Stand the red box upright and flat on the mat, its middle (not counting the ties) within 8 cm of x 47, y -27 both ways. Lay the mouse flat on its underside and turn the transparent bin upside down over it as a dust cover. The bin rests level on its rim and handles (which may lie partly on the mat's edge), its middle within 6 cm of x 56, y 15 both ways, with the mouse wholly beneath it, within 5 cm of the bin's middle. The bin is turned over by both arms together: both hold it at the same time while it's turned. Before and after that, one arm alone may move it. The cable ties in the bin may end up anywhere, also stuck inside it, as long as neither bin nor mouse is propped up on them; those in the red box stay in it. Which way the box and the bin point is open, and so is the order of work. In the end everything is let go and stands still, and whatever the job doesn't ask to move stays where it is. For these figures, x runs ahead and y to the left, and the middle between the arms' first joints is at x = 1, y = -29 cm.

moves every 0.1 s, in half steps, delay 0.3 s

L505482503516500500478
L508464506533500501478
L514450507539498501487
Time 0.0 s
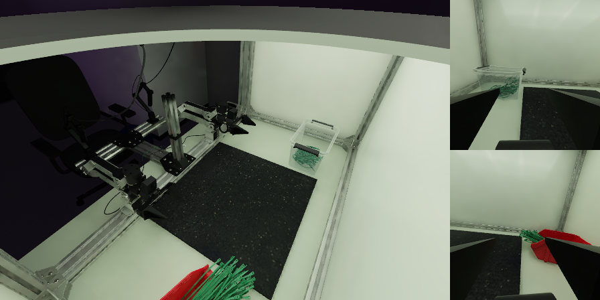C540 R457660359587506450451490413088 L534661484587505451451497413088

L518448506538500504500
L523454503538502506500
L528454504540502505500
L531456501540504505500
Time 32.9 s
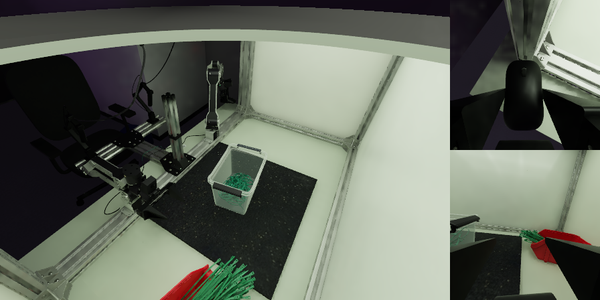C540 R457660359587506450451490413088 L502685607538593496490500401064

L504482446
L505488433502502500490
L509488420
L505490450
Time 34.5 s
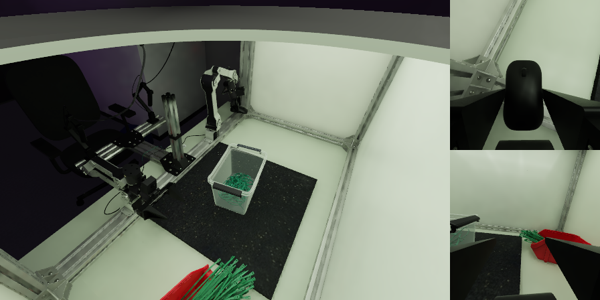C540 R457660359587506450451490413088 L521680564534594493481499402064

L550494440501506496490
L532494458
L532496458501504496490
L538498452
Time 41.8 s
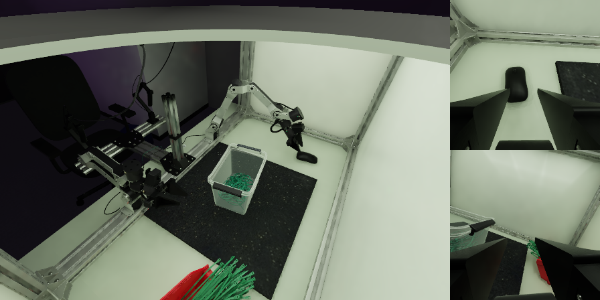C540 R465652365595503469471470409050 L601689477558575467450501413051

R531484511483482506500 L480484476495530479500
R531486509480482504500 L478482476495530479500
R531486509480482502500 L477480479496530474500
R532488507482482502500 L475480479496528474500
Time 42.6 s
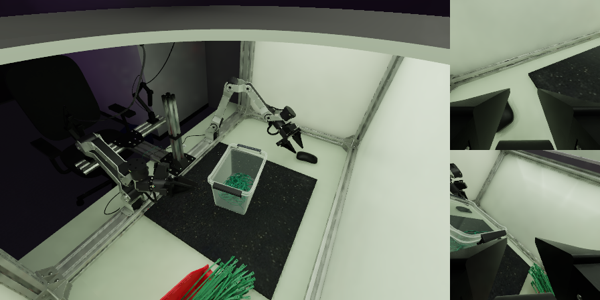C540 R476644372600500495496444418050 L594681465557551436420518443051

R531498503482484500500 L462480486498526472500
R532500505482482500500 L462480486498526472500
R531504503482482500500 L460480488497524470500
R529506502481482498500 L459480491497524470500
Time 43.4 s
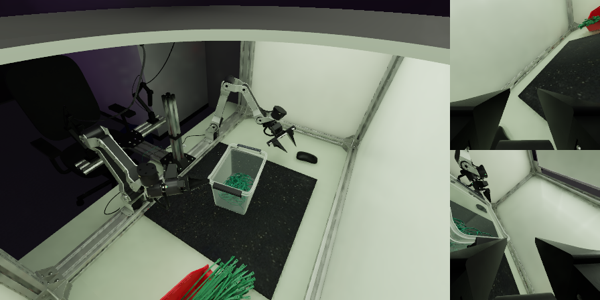C540 R486641376598500520512422439050 L580673457544527415418551473051

R526520498483482496500 L448484497499522467500
R524522499482484494500 L448484497499522467500
R524524497482484494500 L449486499499522467500
R522526497483482496500 L447486500499520467500
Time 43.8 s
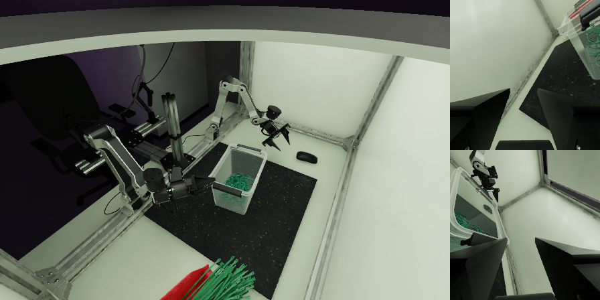C540 R491642377595499532515413452050 L571669455535517408428568485051

R520528496482482494500 L445488502497520468500
R520530496484484491500 L443488503497520468500
R518534496484484491500 L442492505499520467500
R516538498484482491500 L442492505498520466500
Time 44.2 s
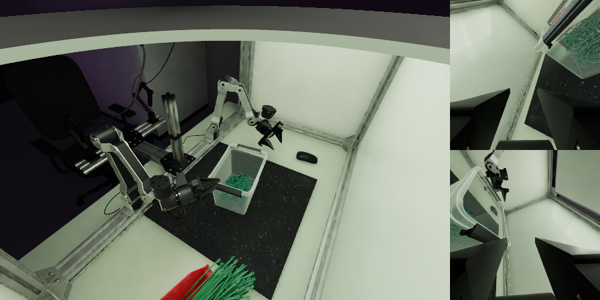C540 R494645377590499544515407467050 L561666454522509403444583495051

R514538497484482491500 L440492507496520466500
R513540495484484491500 L440494507496520466500
R509540496486484493500 L444496508497516470500
R507536496490486492500 L453498509498514474500
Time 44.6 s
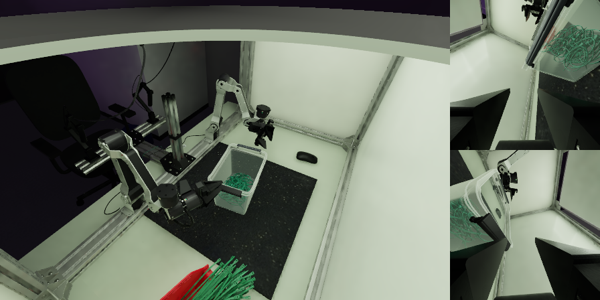C540 R497650378583499555511402482050 L549664455509503400465594500051

R505530495492490494500 L461498507497512478500
R505522495495494497500 L479498505499506488500
R503518497496496499500 L482500504500504492500
R502514498495494495500 L480500504500506492500
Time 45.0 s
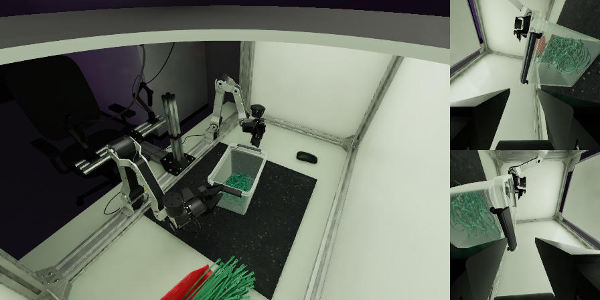C540 R498656378577499564505400492050 L539662456497500400486599501051

R502514498495494497500 L480500504498506490500
R502516498495496497500 L482500504498504490500
R502512498497496497500 L484502504500504492500
R502512498497496497500 L484502504500506492500
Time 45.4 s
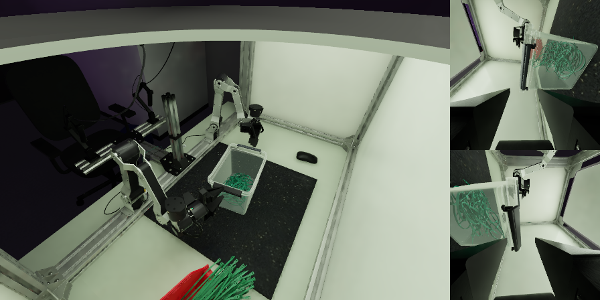C540 R498659378574500567503400496050 L535662456493500400493600501051

R502514498498496498500 L484498504498506492500
R502510498 L489500505499502494500
R502504498 L495504503
L498504502
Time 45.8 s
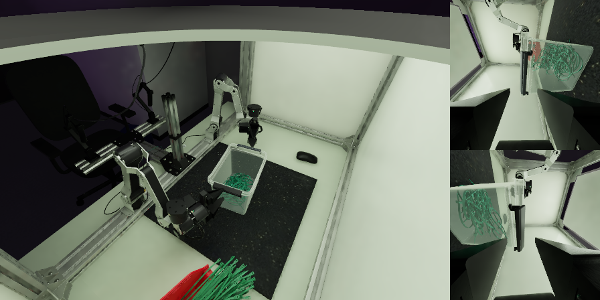C540 R498661378572500569501400499050 L532662457489500401500600500051

hold
hold
R507500511498494498500 L494502481500506500500
R513500522498490498500 L487502460500512500500
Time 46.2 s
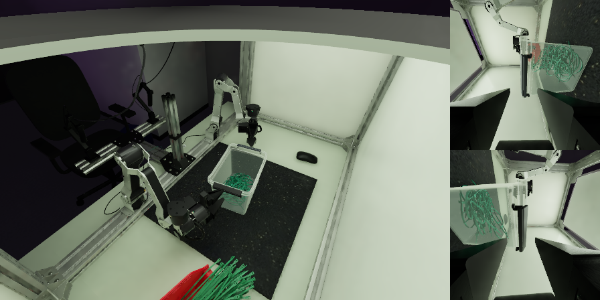C540 R498662378572500569501400499050 L531662457489500401501600499051

R516500527500490500500 L483504451500516502500
R514502527500490500500 L486502456500514500500
R513502522500492502500 L490502463500510500500
R509502512 L493500477
R507500511500494500500 L494500481500504500500
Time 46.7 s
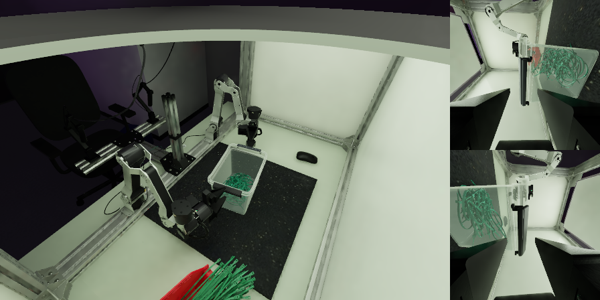C540 R500662381569500573500400500050 L529663451482500402501600500051

R507500511 L496500482500506500500
R507500513 L496500480500506500500
R507500511502496500500 L496502482500506500500
R507500511 L494502483
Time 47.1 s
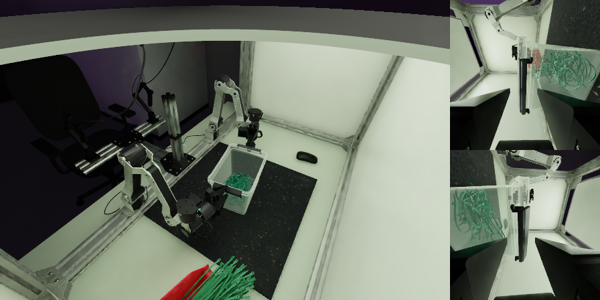C540 R502662383566500575500400500050 L527663447478500402500600500051

R507504511500496500500 L494502483500504498500
R504504509 L495500485
R503500505500498500460 L498500490500504500460
R503500503500498500460 L499500494500502500460
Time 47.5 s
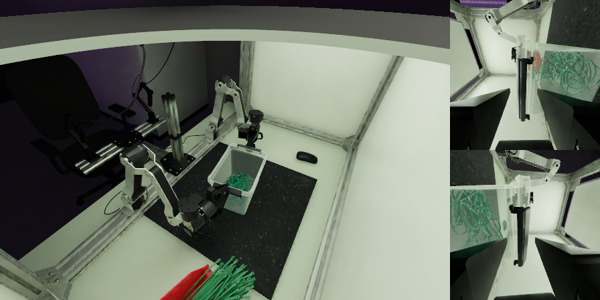C540 R503662385564500577500400500050 L527663444475500403501600500051

R502500502500498502463 L499500496500502500463
R501498504500498500472 L499498496500502500471
R500500508500498500475 L497498497500502500471
R500500508500498500475 L497498497500500500471
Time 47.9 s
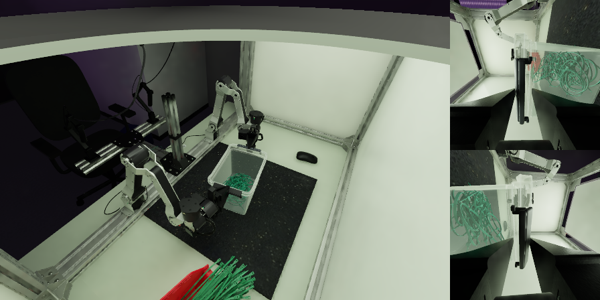C540 R503662385564500577500400500027 L526663442474500403501600500030

R500500508500498502475 L497498497
R500500508 L497498497
R500500508 L497498497
R500500508 L497498497
